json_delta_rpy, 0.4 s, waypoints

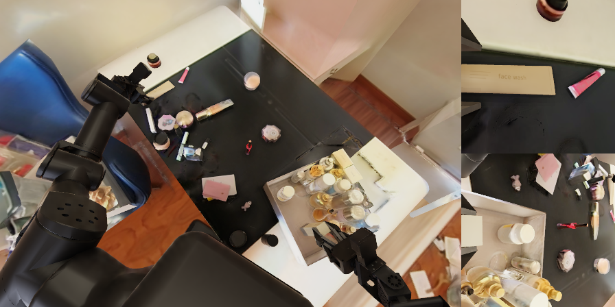R 315 -196 181, 35 62 -70, 87 -49 0, 32. L 467 655 59, 53 12 -84, -26 -92 -29, 57. Camera 164 31 862, 30 18 -94, 52 -85 0

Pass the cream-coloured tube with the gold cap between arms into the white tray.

{"right": {"position": {"x": -21.7, "y": 17.5, "z": -21.9}, "rotation": {"roll": -0.2, "pitch": 0.4, "yaw": 22.3}, "grip": 0.00}, "left": {"position": {"x": 10.7, "y": 4.1, "z": -30.1}, "rotation": {"roll": -0.5, "pitch": 0.0, "yaw": 0.0}, "grip": 0.48}}
